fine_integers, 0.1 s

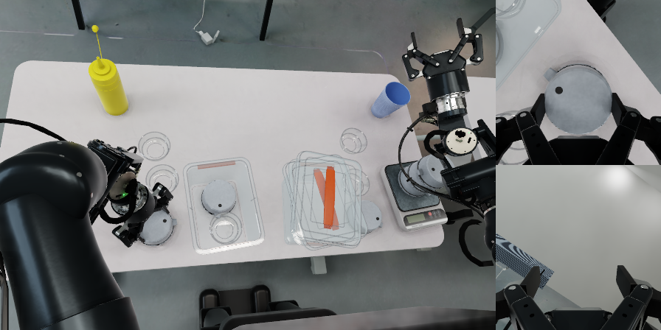R 644 -342 361, 96 13 24, -3 -82 57, 87. L 284 277 44, -17 -20 -96, -76 65 0, 82. Camera 138 200 851, 34 -18 -92, -7 -98 17
64353,-34165,36137,16107,6398,21422,8740,28422,27659,4380,12138,-26273,1664,8202

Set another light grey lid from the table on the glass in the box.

64353,-34165,36137,16107,6398,21422,8740,28613,27837,9110,12201,-26323,1628,7346
